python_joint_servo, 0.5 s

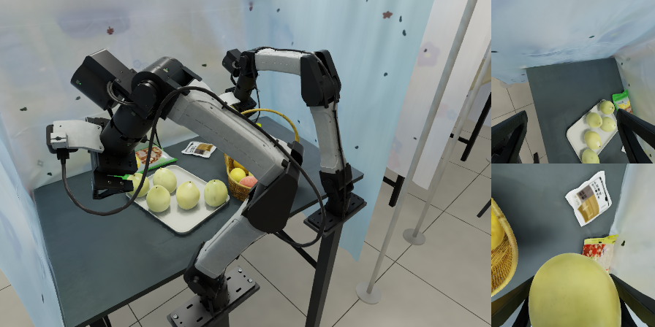R joints 3 110 102 -59 -1 -88, 455 -203 182, 39 3 -92, 92 2 39, 74. L joints 36 58 92 -83 -1 -41, 167 354 360, 52 40 -76, 85 -32 42, 98. Camera -384 459 719, 62 -53 -58, -65 -76 -1
right.servo_j([0.052, 1.926, 1.784, -1.033, -0.009, -1.537])
right.gripper.move(0.074)
left.servo_j([0.621, 1.009, 1.607, -1.453, -0.019, -0.711])
left.gripper.move(0.098)

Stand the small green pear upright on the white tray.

right.servo_j([0.329, 2.185, 2.219, -1.250, -0.118, -1.188])
right.gripper.move(0.064)
